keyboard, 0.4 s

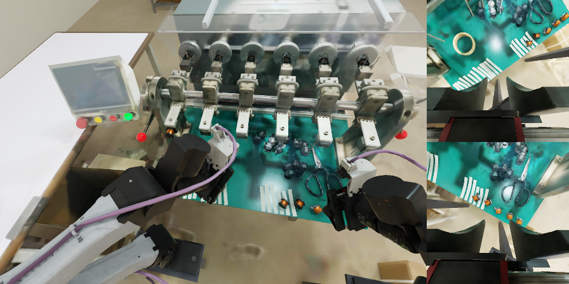R 272 548 146, -20 74 64, 95 -1 31, 59. L -39 499 208, 51 71 47, 68 -1 -73, 46. Camera 680, -8 83 56, 100 10 0

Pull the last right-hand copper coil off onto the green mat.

-
